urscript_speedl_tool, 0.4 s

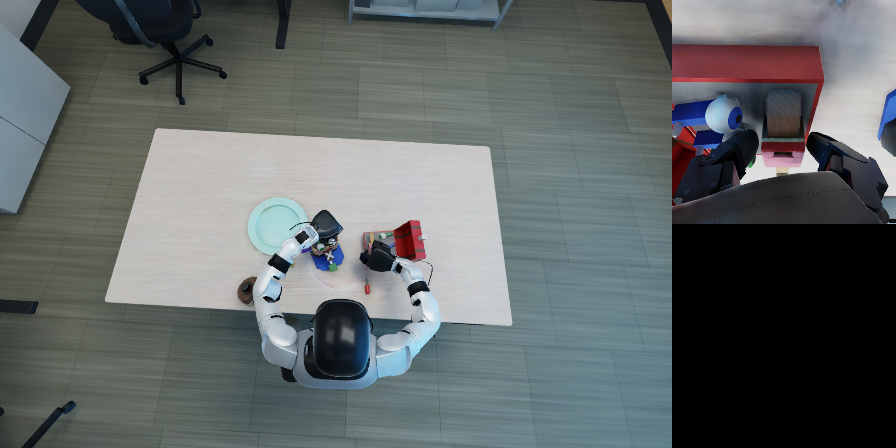R 154 1075 257, -6 79 61, -100 0 -10, 40, tips -10 57 131, -12 105 130, -47 41 57. L -13 990 292, 1 100 0, 90 -1 44, 18, tips 2 72 121, 2 97 128, 45 46 56. Camera 1132, 1 95 32, 100 -1 0

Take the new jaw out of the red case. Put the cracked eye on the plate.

speedl(in_tool([0.001, -0.002, 0.000, 0.01, 0.00, 0.00]), a=5) # right
rq_move(255) # right
set_thumb([0.001, 0.008, -0.001]) # right
set_index([0.002, -0.006, -0.001]) # right
set_middle([0.000, 0.000, 0.000]) # right
speedl(in_tool([-0.001, 0.001, 0.000, 0.00, 0.00, 0.00]), a=5) # left
rq_move(255) # left
set_thumb([-0.002, 0.010, -0.003]) # left
set_index([-0.002, -0.008, -0.003]) # left
set_middle([0.000, 0.000, 0.000]) # left
